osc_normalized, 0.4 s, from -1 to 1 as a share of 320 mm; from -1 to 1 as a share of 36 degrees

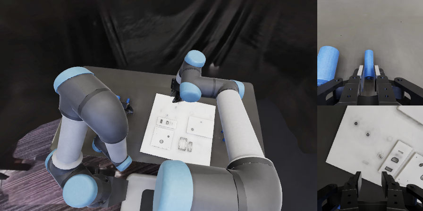R 474 -95 179, -7 19 -98, -94 -34 0, 30. L 471 183 29, 76 -7 -65, -9 -100 0, 14. Camera 40 -42 951, 44 3 -90, 10 -100 2

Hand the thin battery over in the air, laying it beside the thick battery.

[0.000, 0.000, 0.000, 0.000, 0.000, 0.000, 0.28, 0.000, 0.000, -0.013, 0.000, 0.000, 0.000, 0.93]
